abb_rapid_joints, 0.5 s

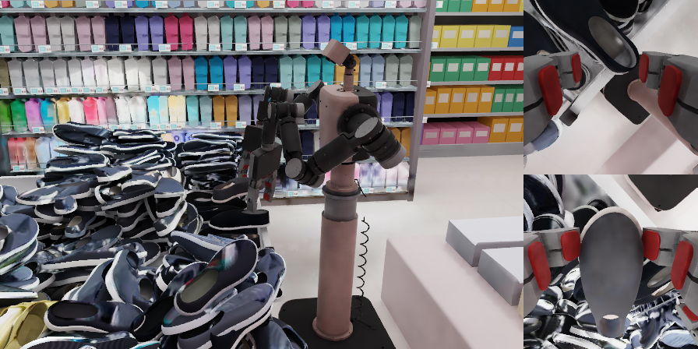R joints -45 108 -152 107 33 -127 45, 377 -130 263, 18 12 -98, -63 77 -2, 61. L joints -136 -110 148 -101 -38 120 -39, 356 74 264, 8 -24 -97, -74 -67 10, 84. Camera 525 1774 1015, -10 -93 -34, -99 10 0
T_ROB_R: MoveAbsJ [-45.2,107.6,-151.8,107.4,32.6,-127.2,44.6], vmax, fine, tool0;
T_ROB_R: g_MoveTo 61.2;
T_ROB_L: MoveAbsJ [-136.1,-109.9,147.9,-100.7,-37.8,119.9,-39.3], vmax, fine, tool0;
T_ROB_L: g_MoveTo 84.2;

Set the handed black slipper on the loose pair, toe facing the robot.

T_ROB_R: MoveAbsJ [-49.3,112.5,-157.3,107.2,23.7,-130.9,64.9], vmax, fine, tool0;
T_ROB_R: g_MoveTo 13.0;
T_ROB_L: MoveAbsJ [-134.1,-112.7,150.1,-100.3,-33.3,121.1,-57.3], vmax, fine, tool0;
T_ROB_L: g_MoveTo 85.5;
